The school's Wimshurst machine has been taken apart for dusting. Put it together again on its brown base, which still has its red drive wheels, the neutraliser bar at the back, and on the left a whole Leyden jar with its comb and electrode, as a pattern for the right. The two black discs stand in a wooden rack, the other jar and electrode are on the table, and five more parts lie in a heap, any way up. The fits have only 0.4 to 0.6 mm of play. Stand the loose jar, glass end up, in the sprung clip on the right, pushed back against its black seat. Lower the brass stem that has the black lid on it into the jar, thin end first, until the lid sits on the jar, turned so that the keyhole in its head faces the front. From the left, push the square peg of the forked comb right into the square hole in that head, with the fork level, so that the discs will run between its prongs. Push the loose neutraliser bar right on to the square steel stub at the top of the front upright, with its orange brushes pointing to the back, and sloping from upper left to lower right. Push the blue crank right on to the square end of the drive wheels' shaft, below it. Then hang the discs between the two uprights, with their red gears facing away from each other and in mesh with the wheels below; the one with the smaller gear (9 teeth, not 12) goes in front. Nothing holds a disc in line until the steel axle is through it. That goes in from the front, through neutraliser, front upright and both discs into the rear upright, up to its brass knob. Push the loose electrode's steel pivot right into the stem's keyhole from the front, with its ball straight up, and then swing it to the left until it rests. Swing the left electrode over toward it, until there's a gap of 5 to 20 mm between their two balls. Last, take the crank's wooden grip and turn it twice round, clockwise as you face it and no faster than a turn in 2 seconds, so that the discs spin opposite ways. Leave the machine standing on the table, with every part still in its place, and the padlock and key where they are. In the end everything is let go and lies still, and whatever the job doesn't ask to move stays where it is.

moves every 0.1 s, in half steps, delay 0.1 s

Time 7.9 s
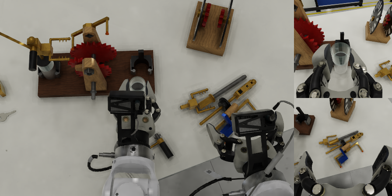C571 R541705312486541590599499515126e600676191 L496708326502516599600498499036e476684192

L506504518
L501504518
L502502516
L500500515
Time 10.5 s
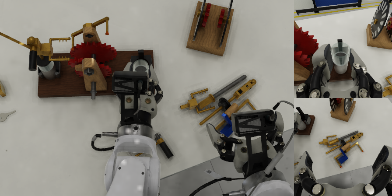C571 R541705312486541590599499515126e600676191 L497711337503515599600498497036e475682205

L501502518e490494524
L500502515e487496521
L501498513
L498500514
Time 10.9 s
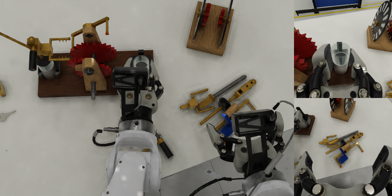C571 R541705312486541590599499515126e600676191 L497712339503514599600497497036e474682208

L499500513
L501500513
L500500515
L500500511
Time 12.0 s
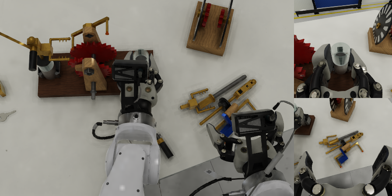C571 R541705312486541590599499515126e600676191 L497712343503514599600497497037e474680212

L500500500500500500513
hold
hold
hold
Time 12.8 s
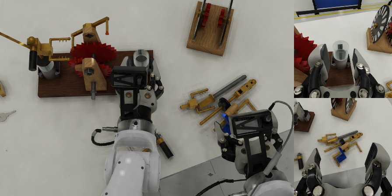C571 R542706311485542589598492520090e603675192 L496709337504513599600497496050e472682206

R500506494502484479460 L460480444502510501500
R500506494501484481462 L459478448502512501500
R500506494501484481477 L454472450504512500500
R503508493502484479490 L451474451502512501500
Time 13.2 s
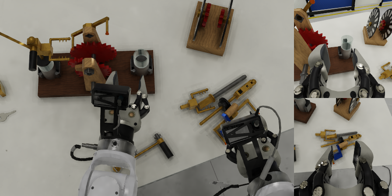C571 R542707310481543588593480530042e608675194 L491705328512511599599496488050e465684194

R501508492502484479500 L453474452502514501500
R501508492502484479500 L452470450504514502500
R500506494501484481500 L451474451504512502500
R500506494501484481500 L452476450504514502500
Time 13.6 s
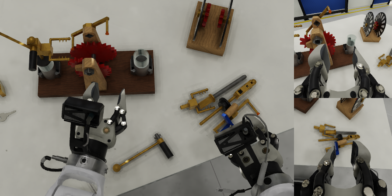C571 R543709308478545587585466540032e613673197 L481698318522508597598496478050e454683185

R500506494504484480500 L452478450502514501500
R500506494504484480500 L451480451502514501500
R502508494501484481500 L452484450504514502500
R502506494502484479500 L449488446504514502500
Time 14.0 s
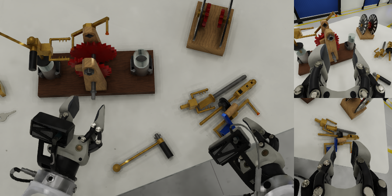C571 R543711307474547585575454548032e618672200 L472693308532505595595496468050e444679176

R502504496502484479500 L451492447502516501500
R500504494501484481500 L448496448502516501500
R502504496504484480500 L446498447504514502500
R502506494504484480500 L448504448501514503500
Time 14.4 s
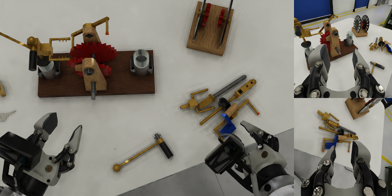C571 R544712305472550582560442556032e623670203 L460690297544501590590497456050e434672169

R502506494501484481500 L449506446502516501500
R502506494502484479500 L446504447502516501500
R502504496504484480500 L447506450499514502500
R500506494503480477500 L453504452501512503500
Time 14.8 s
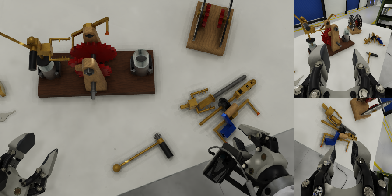C571 R545714304470552580546435560032e627668206 L451689287553498585585497447050e427666166

R502506494503478473500 L455504453501512503500
R502508494503478471500 L472506473499508502500e463464500
R501508492506476470500 L488506493e468470504
R501508492506476470500 L502506496
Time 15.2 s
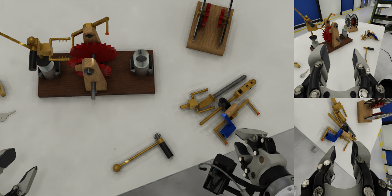C571 R546716302468557575520426565032e631665212 L442689280559497580580499441050e420660164

R503508493503476471500
R503506493503478471500
R504506495503478471500 Le483484504
R500506494503476471500 Le481480505
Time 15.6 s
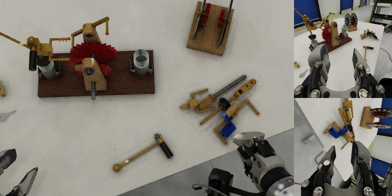C571 R547718300469562572496423564032e634663217 L442689279560498580580499440050e419659165

R504506495505476472500
R503508493505476472500
R503508493503476471500
R502508496503478471500
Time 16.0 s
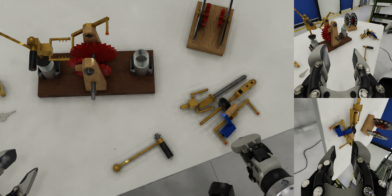C571 R549720298470568567466426559032e637661223 L442690279560498580580499440050e417656165

R501508498505478472500
R498512506503486482500 Le485484505
R497514512503494493500 Le485484505
R496514514
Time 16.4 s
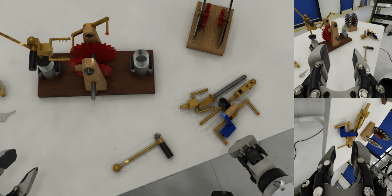C571 R549722299473570565448432552032e636661227 L443690279560498580580499440050e416655166

R497514512499498497500
R497510512500498496500
R497510512
R496510509501498498500
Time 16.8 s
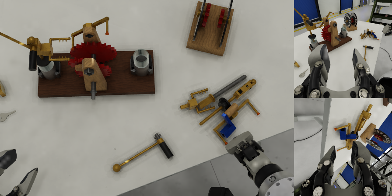C571 R548724301473571565446433551032e635663229 L443690279560498580580499440050e415655166

R500506506
R501502503
hold
hold
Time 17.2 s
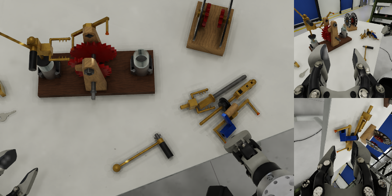C571 R548725302473571565446433550032e634663229 L442690279560498580580499440050e415654166

R498516514501500498500
R494528526502498496500
R495522522
R495516517
R493516517
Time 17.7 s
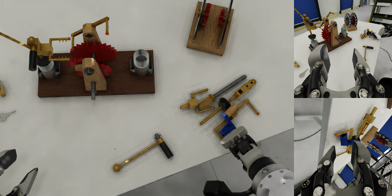C571 R547729305473571565444434549032e632665231 L442690279560498580580499440050e415654166

R493516517
R496512514
R497510512
R495510511
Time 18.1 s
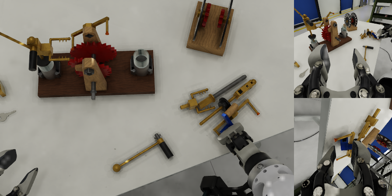C571 R546732308473571565444434549032e630667232 L442690279560498580580499440050e415654166

R495510511
R495510511
R497508507
R499506502
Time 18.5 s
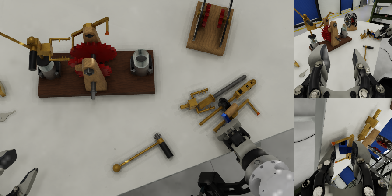C571 R545733310473570566444433549032e629668233 L442690279560498580580499440050e415654166

R501506498
R502506496
R502506496
R502506496
R502506496
R502506496
R502506496
R502506496498500499469
R502506496498500499469
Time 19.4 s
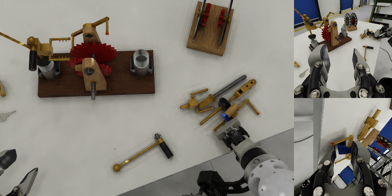C571 R545734310473570566444433549025e629668233 L442690279560498580580499440050e415654166

R500502500498500499482
R500500500500500500485
R500500500500500500485
R501500498500500500485
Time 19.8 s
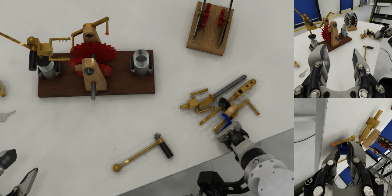C571 R545734310473571565444434549016e629668233 L442690279560498580580499440050e415654166

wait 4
R500476500
R500452500
R490442504493508512490
R481448503484516522490
R476460505483522525490
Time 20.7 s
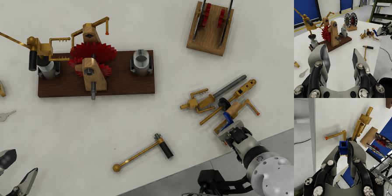C571 R544728309473573563447434553016e629668233 L442690279560498580580499440050e415654166

R476472505483522525490
R475476503481522525490e477518497
R477476503481522525490e478516502
R474472506483520525490
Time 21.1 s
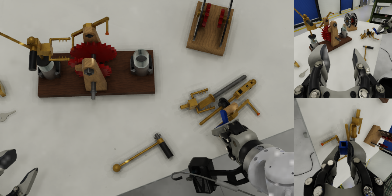C571 R539723307469577555470437572016e623673229 L442690279560498580580499440050e415654166

R475474507482522527490
R476476505482522527490
R477476503481522525490e473516497
R477476503481522525490e474514500
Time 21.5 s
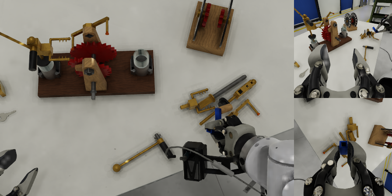C571 R533719306462579548493445583016e617677227 L442690279560498580580499440050e415654166

R475472507483522525490
R476474505482522527490
R476476505480522526490
R479478504481524525490
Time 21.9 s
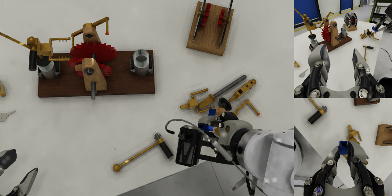C571 R527715305454578543515459590016e610680225 L442690279560498580580499440050e415654166

R476476505481524525490
R475478503480522526490
R477478503480522526490
R480480502479522524490
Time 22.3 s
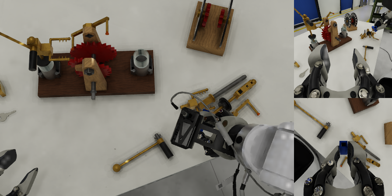C571 R521711304447575539536478591016e603683223 L442690279560498580580499440050e415654166

R480480502479522524490e476506496
R481482503484518522490e485504500
R485486505489514517490
R492490503494508510490
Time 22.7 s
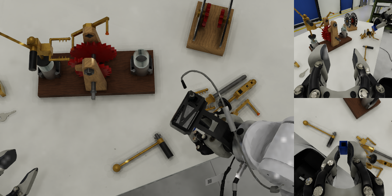C571 R516707303441572537549495587016e598684221 L442690279560498580580499440050e415654166

R498496504
hold
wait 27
R500476500
R500450500
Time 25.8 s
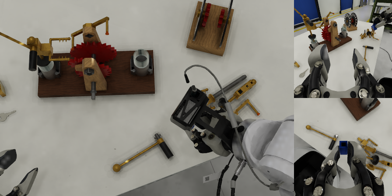C571 R515706304439570537552500585016e596685221 L442690279560498580580499440050e415654166

R497468503
R497502503e521496511
R501520498e529494508
R502520496
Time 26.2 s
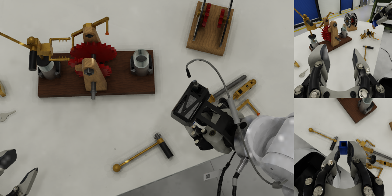C571 R515702304439570538552500585016e597685223 L442690279560498580580499440050e415654166

R500518496
R500518496
R502518496
R500514496e518496508
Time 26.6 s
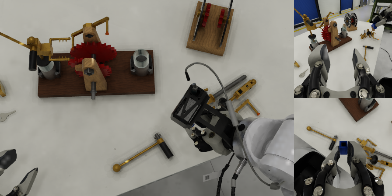C571 R515705304439570537552500585016e599684223 L442690279560498580580499440050e415654166

R500510496e518496510
R501504498
hold
hold
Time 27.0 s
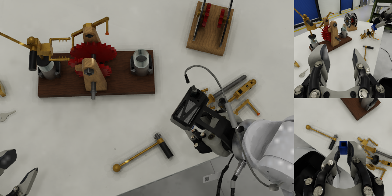C571 R515706304439570537552500585016e602683224 L442690279560498580580499440050e415654166

Re523492518
Re546484536
Re552478546
Re554474548
Re556468554
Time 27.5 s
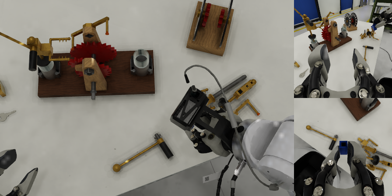C571 R515706304439570537552500585016e608681229 L442690279560498580580499440050e415654166

Re560462560
R504504500e560456564
R506504500e557450565
R508504501e555446566
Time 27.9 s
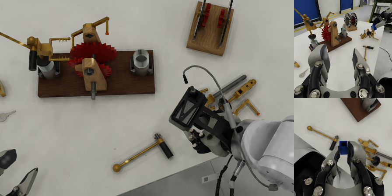C571 R514706303438570537551500586016e617675238 L442690279560498580580499440050e415654166

R507504503e550442566
R510506502e548438568
R512506503e543434568
R511506505e537430567
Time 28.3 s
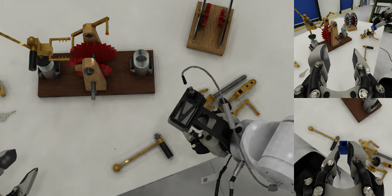C571 R513706303438569536551500586016e624667248 L442690279560498580580499440050e415654166

R511504505e531428567
R515506506499504497490e528424564
R517506507499506497490e523422564
R516506509500506496490e518420562
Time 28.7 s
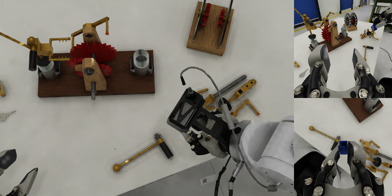C571 R513706303438569536551501586016e628657258 L442690279560498580580499440050e415654166

R517506507e512418559
R518504510e509416556
R518506510e505412556
R516506509e499404560
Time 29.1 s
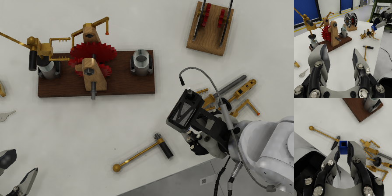C571 R513706302438570536551500586016e629647267 L442690279560498580580499440050e415654166

R516506509e491396563
R522506514501506498490e493404553
R527508518502508496490e496418542
R532508522500510494490
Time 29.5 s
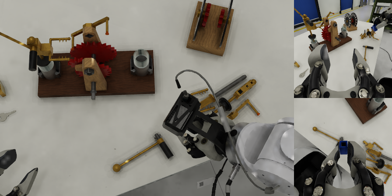C571 R511705301436569534549502587016e628641272 L442690279560498580580499440050e415654166

R536508524500510494490
R533510520500510496490e505458513
R530510517500510496490e504460512
R530508521502510496490
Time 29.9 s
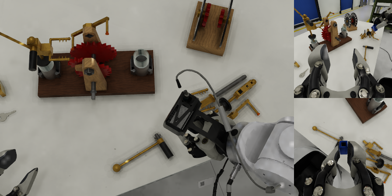C571 R511705301437570534548502587016e628636275 L442690279560498580580499440050e415654166

R528508520502510496490
R529510519500510496490
R523510512500506496490
R517508507
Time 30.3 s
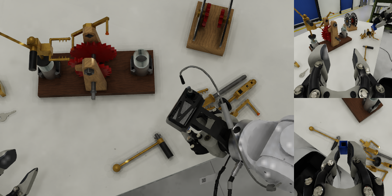C571 R513705303438570536551501586016e628634275 L442690279560498580580499440050e415654166

R509506504
R506504502
R504502500
hold
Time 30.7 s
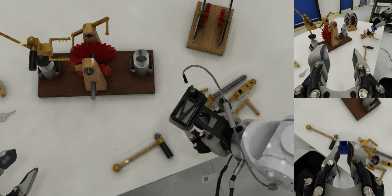C571 R515706304440571537552500585016e628633276 L442690279560498580580499440050e415654166

hold
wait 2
R498504499492510503490
R498508499485518505490
R496510498481522505490
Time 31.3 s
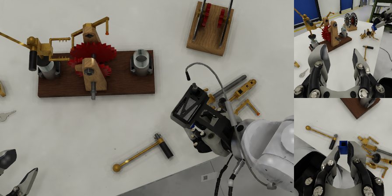C571 R515707304441571537556504582016e628633276 L442690279560498580580499440050e415654166

R498510499476526505490
R498510499476528505490
R497512501477528503490
R496512498476526505490
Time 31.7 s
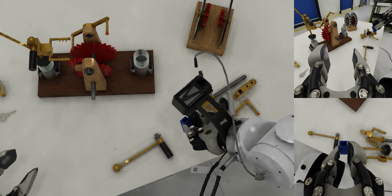C571 R515709304446576536571519568016e627636276 L442690279560498580580499440050e415654166

R497512501476528505490
R499512502477528503490
R496512500476528505490
R496512498476528505490
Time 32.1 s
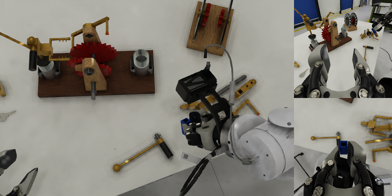C571 R515711304451581533582531547016e624640276 L442690279560498580580499440050e415654166

R498512499476528505490
R498512499476528505490
R497512501476528505490
R496512498474528504490e487518499
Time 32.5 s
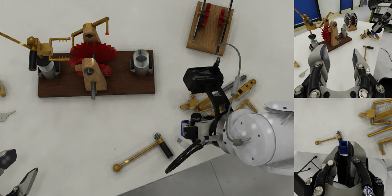C571 R514713304454584528589540522016e623645274 L442690279560498580580499440050e415654166

R498512499474528504490e488510502
R498510504477528503490
R498510504479528504490
R498512504479528504490
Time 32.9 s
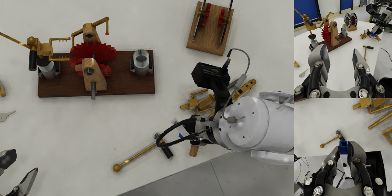C571 R514715304457588521589545495016e621648275 L442690279560498580580499440050e415654166

R499512502477528503490
R497512501476528505490
R497510503476528505490
R500512500474528504490e494502504
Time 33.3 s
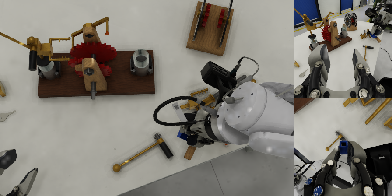C571 R514717304458590514584545469016e619648275 L442690279560498580580499440050e415654166

R500512500477528503490e495496507
R500514504477528503490
R497516503477528503490
R497520503486518503490
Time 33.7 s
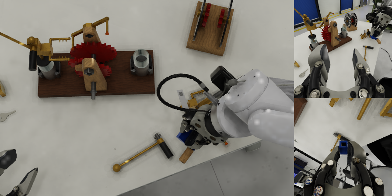C571 R514720305458590507574539445016e618649276 L442690279560498580580499440050e415654166

R497520501495506502490e496480514
R498518499e498472521
R505516504501502498490
R501514503
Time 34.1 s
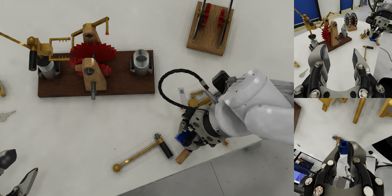C571 R513723305457590505570537439016e617647277 L442690279560498580580499440050e415654166

R500516500497504501490
R499516497e495484513
R499512497e495482513
R503502503
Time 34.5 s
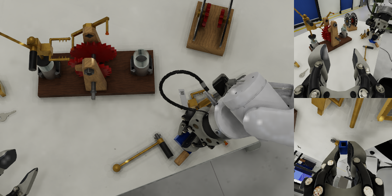C571 R513726304457590505569536437016e617646278 L442690279560498580580499440050e415654166

R500500504
hold
hold
R499506502
R499512502
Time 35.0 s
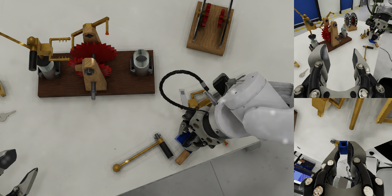C571 R514726305457590505569536437016e616645279 L442690279560498580580499440050e415654166

R498516499
R497512497e492490510
R499512497e493486512
R500510500
